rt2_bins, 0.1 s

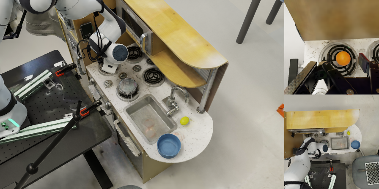R 539 156 186, 7 65 -76, 100 -2 8, 57. Camera 191 -794 1363, 28 46 -84, 86 -51 0

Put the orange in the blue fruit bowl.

0 129 129 126 127 129 128 88
